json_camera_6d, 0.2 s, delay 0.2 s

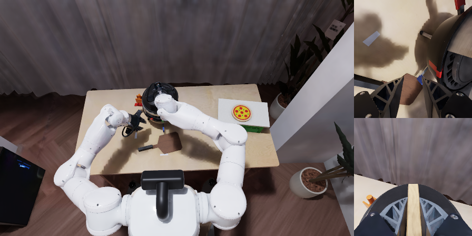R -102 -153 1186, -24 -44 86, 94 -31 11, 16. L -188 42 1240, 45 20 87, 51 -86 -6, 27. Camera 1224, -1 -50 -87
{"right": {"position": [-0.102, -0.153, 1.186], "rotation": [-0.222, -0.842, -0.492, 0.944, -0.312, 0.108], "gripper": 0.016}, "left": {"position": [-0.188, 0.042, 1.240], "rotation": [-0.739, -0.468, 0.485, 0.506, -0.861, -0.060], "gripper": 0.027}}

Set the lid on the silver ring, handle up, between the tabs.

{"right": {"position": [-0.107, -0.150, 1.193], "rotation": [-0.227, -0.841, -0.492, 0.944, -0.314, 0.100], "gripper": 0.000}, "left": {"position": [-0.188, 0.042, 1.240], "rotation": [-0.738, -0.468, 0.486, 0.507, -0.860, -0.059], "gripper": 0.027}}
